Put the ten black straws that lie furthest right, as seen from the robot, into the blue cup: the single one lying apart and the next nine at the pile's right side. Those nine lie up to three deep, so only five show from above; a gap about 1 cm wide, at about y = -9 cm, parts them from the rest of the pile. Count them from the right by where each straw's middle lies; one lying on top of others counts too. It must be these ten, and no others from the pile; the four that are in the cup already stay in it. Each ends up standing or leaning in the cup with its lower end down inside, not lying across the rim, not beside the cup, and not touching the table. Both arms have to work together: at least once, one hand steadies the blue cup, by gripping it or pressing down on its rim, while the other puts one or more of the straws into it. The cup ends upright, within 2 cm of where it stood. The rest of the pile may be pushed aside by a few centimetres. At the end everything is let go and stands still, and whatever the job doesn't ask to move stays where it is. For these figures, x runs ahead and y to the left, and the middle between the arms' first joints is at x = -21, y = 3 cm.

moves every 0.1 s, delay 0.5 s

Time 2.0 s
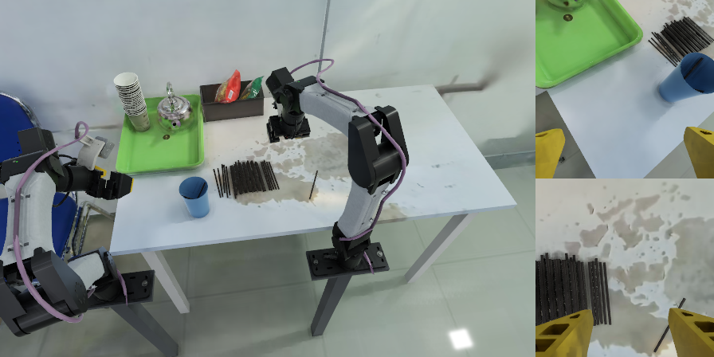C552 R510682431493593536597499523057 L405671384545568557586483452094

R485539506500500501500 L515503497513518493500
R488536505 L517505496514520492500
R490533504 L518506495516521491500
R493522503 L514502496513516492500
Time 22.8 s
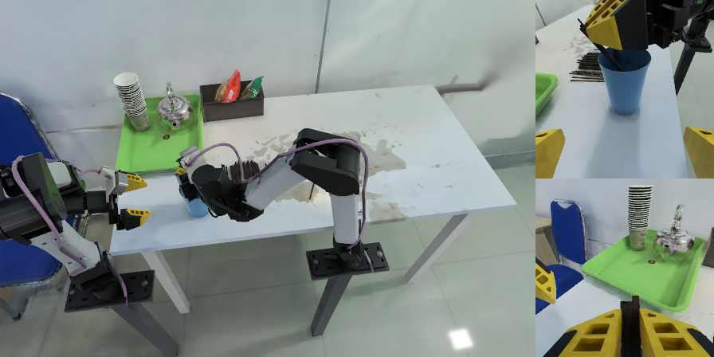C552 R442676399435518574575501566013 L419687382590531530531499405094

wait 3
R500502500
R500505500
R500509500
R500511500
R500512500
R499510501500500500519
R498510501500500500519
R498510501500500499515
R498511500
R498512501
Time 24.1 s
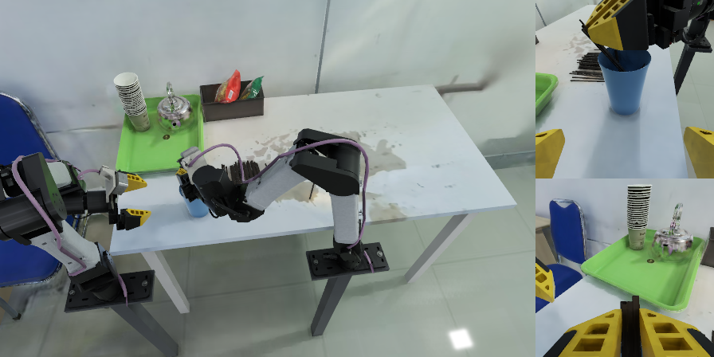C552 R443677398435518574575500566013 L419687382590531530531499405094

R498512501
R504505501496500494500
R510498502492500490500
R522496504485501484500
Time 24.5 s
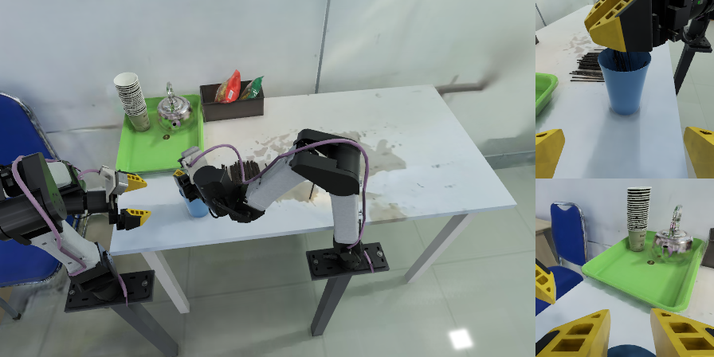C552 R443676398435517574575501566030 L419687382590531530531499405094

R529493505480501482500
R534496509476504480500
R539507509473506477500
R541515508471506475500
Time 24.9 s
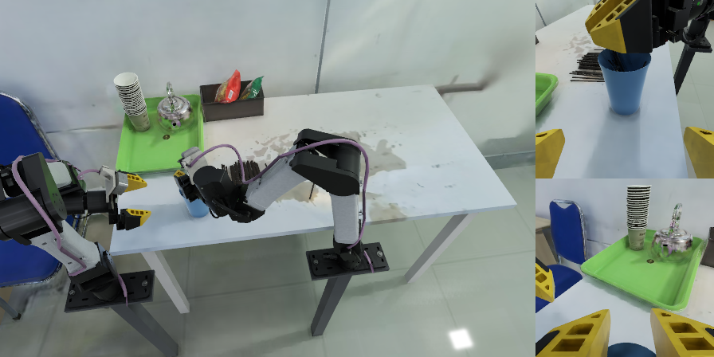C552 R444678398436522574575498566030 L419687382590531530531499405094

R543517507470507475500
R543523507469507475500
R541527506469508475500
R540529505468508476500
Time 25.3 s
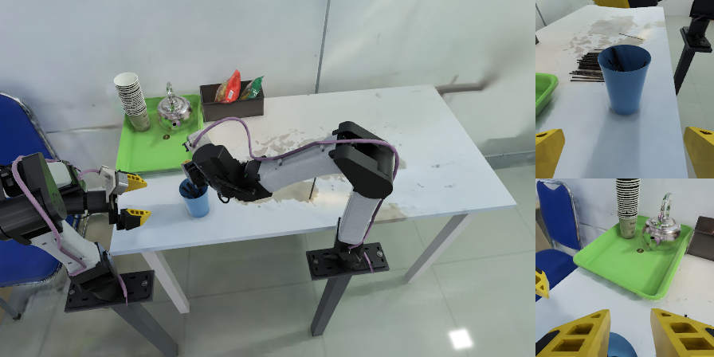C552 R452667401442540571578500563030 L419687382590531530531499405094

R540530504467508477500
R542526503467509479500 L502502503502500501500
R541520502467509481500 L503503505505500503500
R540519502467508482500 L507505507505499502500
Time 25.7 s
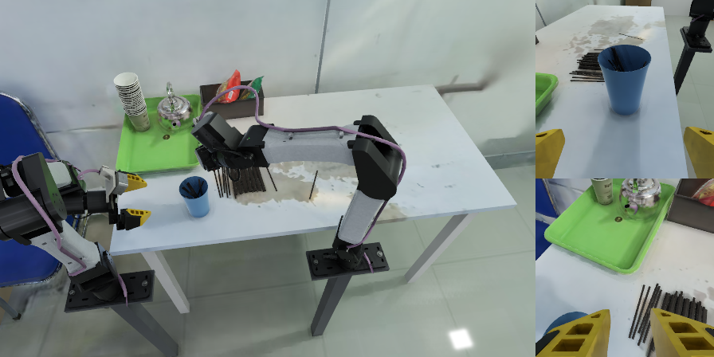C552 R462666407458566562583500556030 L419687382590531530531499405094

R540520501467507482500 L511508506503499501500
R540523501466507482500 L514511507
R540523501466507484500 L516512510
R536527509468506487500 L516513513500497499500
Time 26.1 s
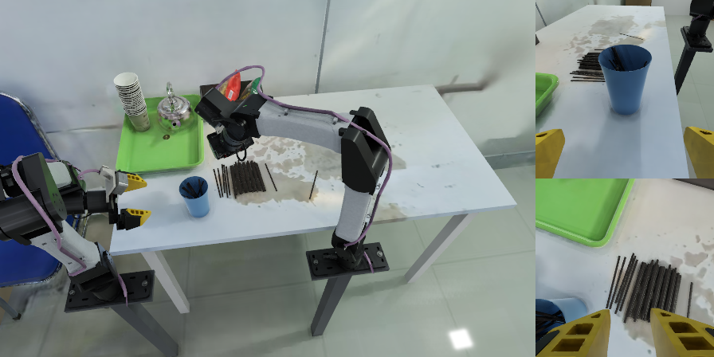C552 R472669413476586546588498548030 L419687383590531530531502405094

R534530516471506490500 L515513515501496499500
R531541527483504496500 L513511517501496499500
R528550534494502501500 L512510517502496499500
R525563523496500501500 L510511516501496500500
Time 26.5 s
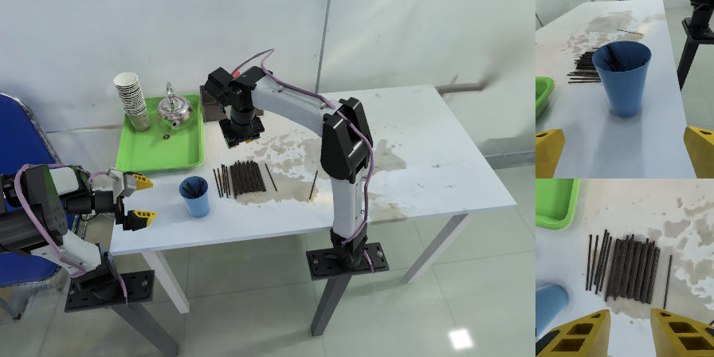C552 R482672419492597523592499539030 L424690383590533529529504405094

R518571516496500500500 L509513515499496501500
R509561507496499500500 L505511514500496501500
R503553502496499500500 L503509512500496501500
R502541497494499499500 L501505507501497501500
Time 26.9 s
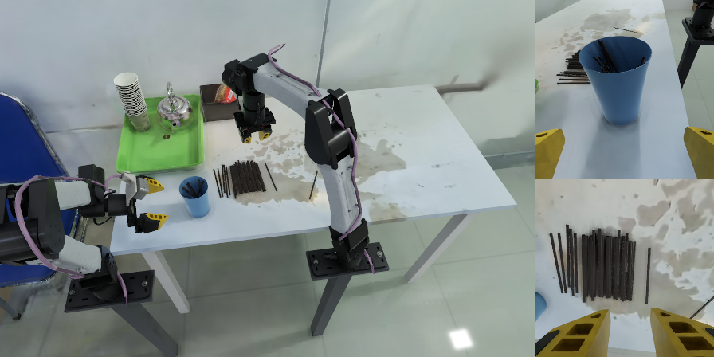C552 R493682429499600507595499531030 L430694384590532528529501404094

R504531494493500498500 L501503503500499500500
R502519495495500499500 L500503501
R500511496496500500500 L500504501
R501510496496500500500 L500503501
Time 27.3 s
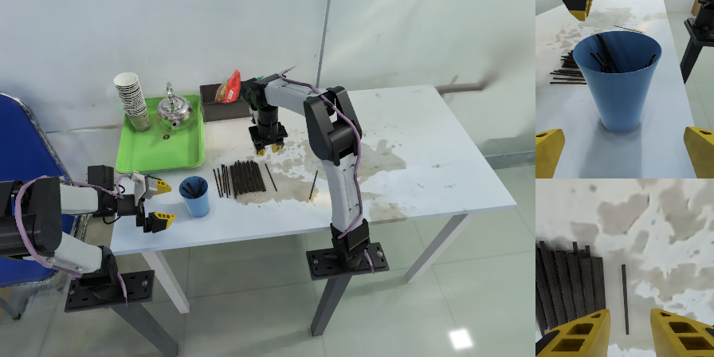C552 R499700432500600505595498530030 L433697386590532529531499405094

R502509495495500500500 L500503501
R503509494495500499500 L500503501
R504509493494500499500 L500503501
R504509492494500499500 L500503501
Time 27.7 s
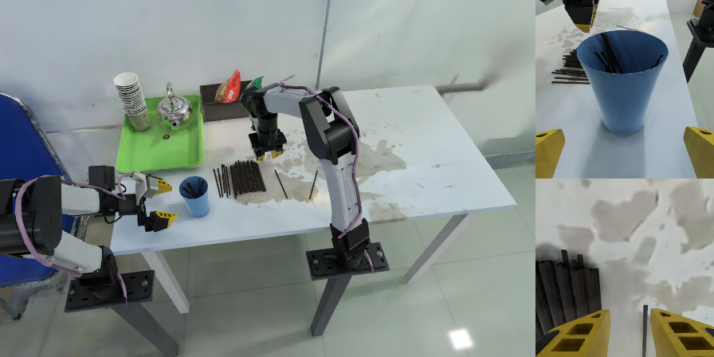C552 R499704433500600506595498530030 L433697386590532529531498405094

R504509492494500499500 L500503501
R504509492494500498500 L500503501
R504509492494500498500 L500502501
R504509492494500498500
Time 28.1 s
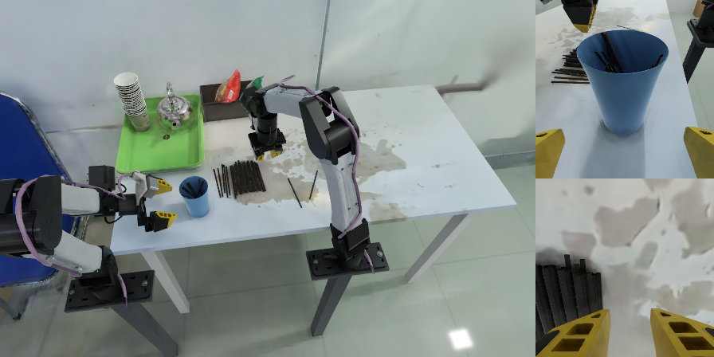C552 R498704434499600507595499530030 L433697386590532529531498405094

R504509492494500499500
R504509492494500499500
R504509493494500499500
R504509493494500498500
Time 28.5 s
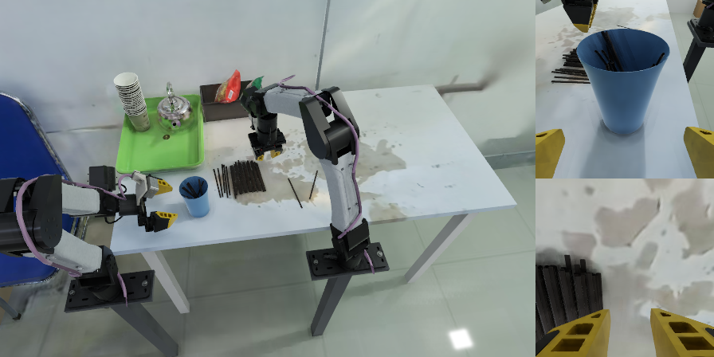C552 R498704434499600507595499530030 L433698387590532529531498405094

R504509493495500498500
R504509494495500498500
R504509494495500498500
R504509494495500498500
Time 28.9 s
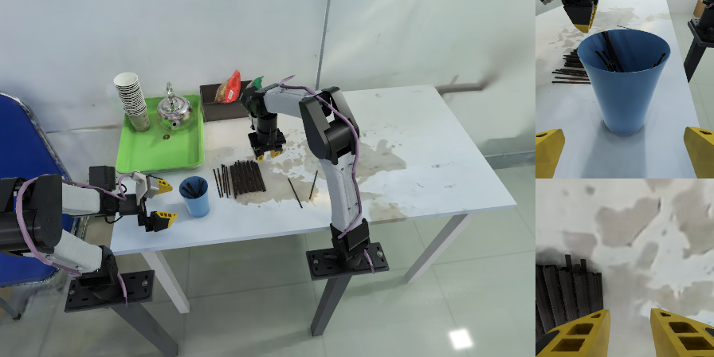C552 R498704434499600507595499530030 L433698387590532529531498405094

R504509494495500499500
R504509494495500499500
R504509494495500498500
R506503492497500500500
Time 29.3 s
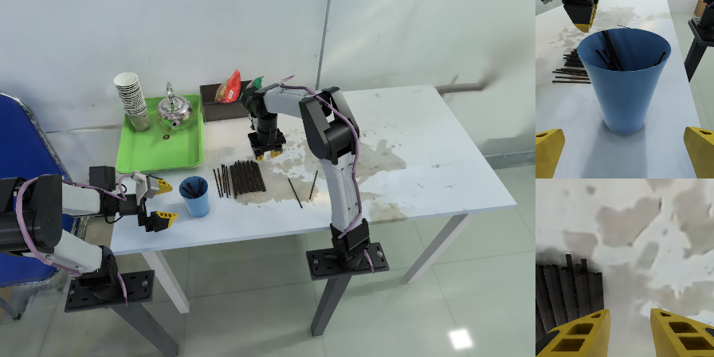C552 R498704434498600507595499530030 L433698387590532529532499405094

R509497491499499502500
R517495484
R521490479499498502500
R527490477498499501500
R531495474496499500500
R531501473495499500500
R530505473495499500500
R524507478496500501500
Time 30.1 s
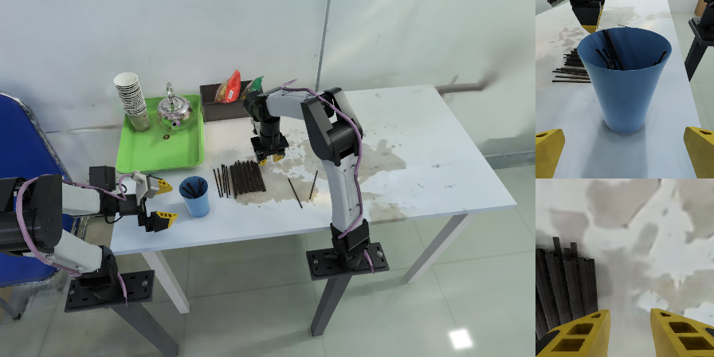C552 R502704429499600505595500532030 L433698387590532529532499405094

R518509482
R512510487498500501500
R507510490497500500500
R503504497499500500500
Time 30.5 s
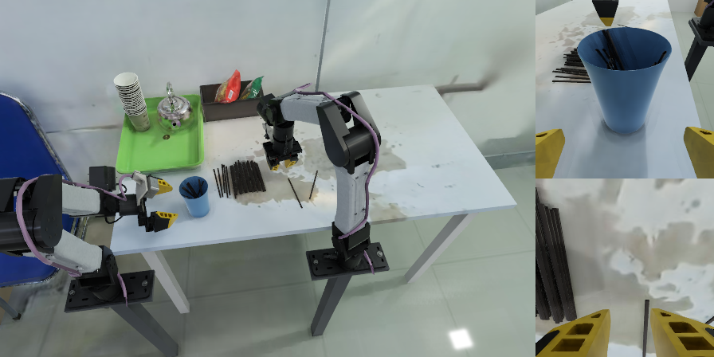C552 R512703421500600502595500532030 L433698387590532529532499405094

R501498502502500500500
R501498501
R502498499
R503499498
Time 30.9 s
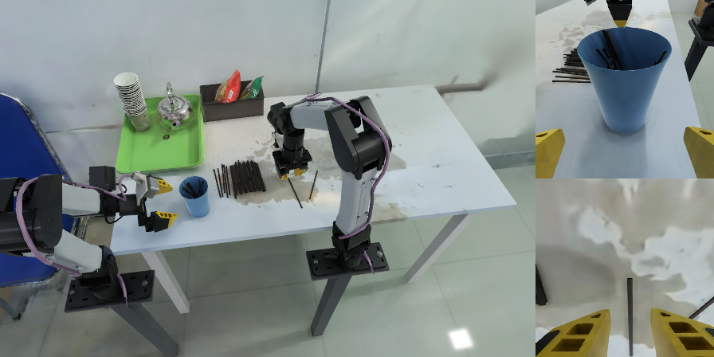C552 R517707416500600500595500532030 L433698387590532529532499405094

R504499497
R504500497
R504500497
R504500497
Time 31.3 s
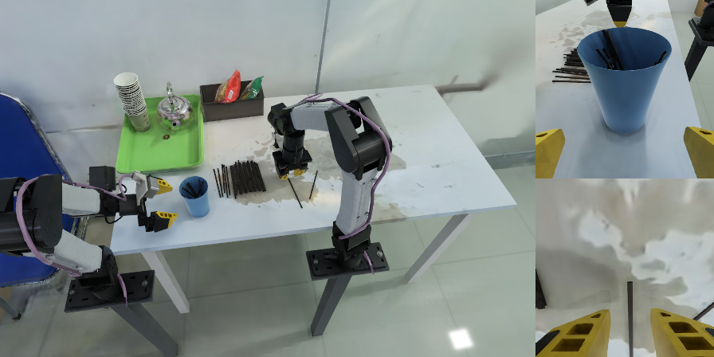C552 R516706417499600503595500532030 L433698387590532529532499405094

R504500497
R504500497
R504500497
R503500497
R502499498
R501499498
R501499499
R501499498
R501499498
R501499498
R502499499
R502499499
R501500498
R501500498
R502504496498501500500 L506502504501499500500
R502509493496501499500 L512504508503498499500
R501513493496501500500 L519505511503498498500
R500515495496501500500 L522502517505497496500
R499516497496501500500 L522496521507496496500
R499515499497501500500 L520491523508495497500
R499514499 L513487522509495497500
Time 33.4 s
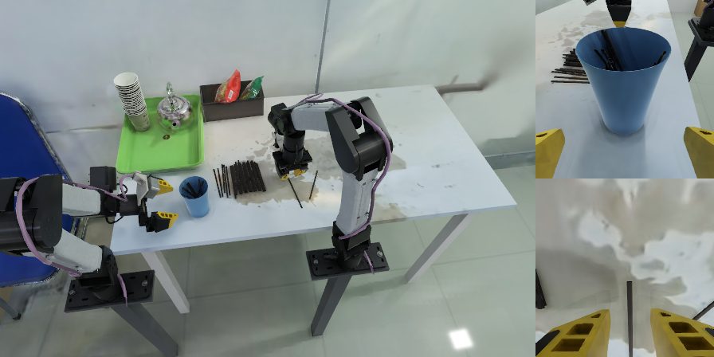C552 R517707416500600502595500532030 L436699386590532528530497405094

R499514498 L509485522509495498500
R499515498 L506487520508495498500
R499515498497501500500 L506488518507496499500
R499514498497501500500 L505490515506497499500
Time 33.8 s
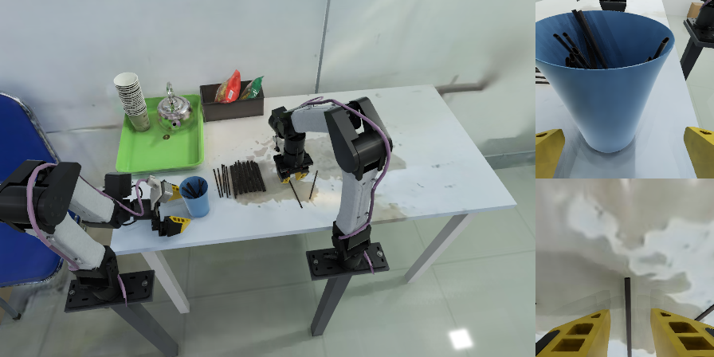C552 R517709415500600501595499532030 L443704386592531526529494404094

R499511498 L503490514505497499500
R499509498 L501491513505498499500
R499508498497501500500 L500494510504499500500
R499508498497501500500 L500497506503499500500
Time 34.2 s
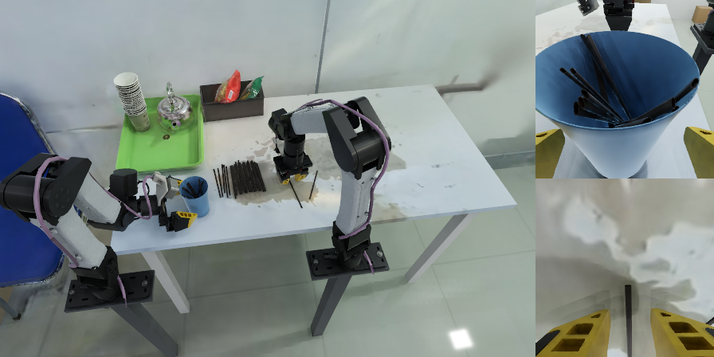C552 R517711415500600501595499532030 L446702390591528529531497405094

R499508498497501500500 L500499503501500501500
R499508498497501500500 L500501501
R500508497497501500500
R500508497497501500500 L500499503
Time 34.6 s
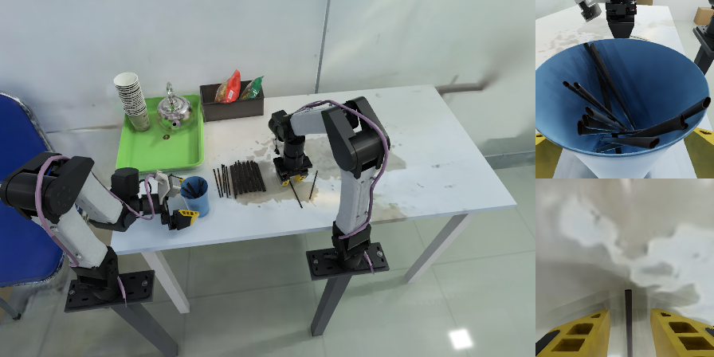C552 R517712415500600502595500532030 L447701391591528530532498405094

R500507497497500500500 L499499503
R499506498 L499499503
R499505498 L500499503
R499505498 L500499503
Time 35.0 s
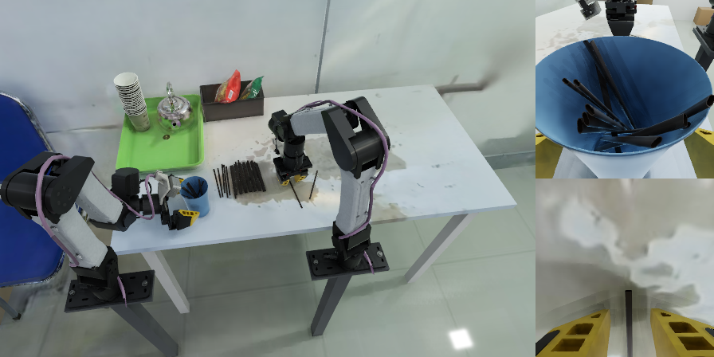C552 R517712415500600501595500532030 L447702390591528530532497405094

R499505498 L499499503
R499505498 L499499503
R499505499 L499499503
R499505499 L500499503
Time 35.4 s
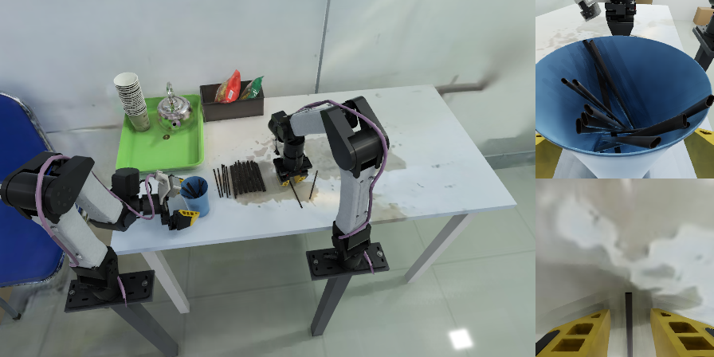C552 R517713415500600501595500532030 L447702390591528530532497405094

R499505498 L500498503
R499504499 L500499503
R499504499 L499499503
R499504499 L500498503
R499504499 L500499503
R499501500 L500501502501500500495
R499498501 L500504501500500500495
R499498501498500500495 L500503501500500500493
R499498501499500500495 L500500502501500500493
R499498501499500500493 L500496503503500499493
R499498501499500500493 L500496503503500499493
R499498501499500500493 L500496503503500499493
R499498501499500500493 L500497502502500500493
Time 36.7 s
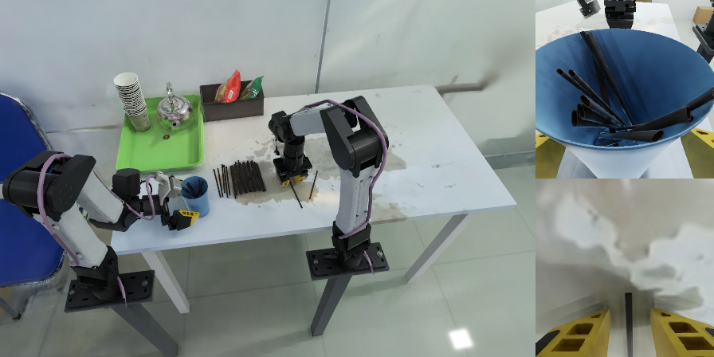C552 R517713415500600500595500531028 L447703390591530529532495405088

R500498501499500500493 L500497502502500500493
R499498501499500500494 L500497501502500500493
R500498501500500500495 L500497502502500500493
R500498501500500500495 L500497502502500500493
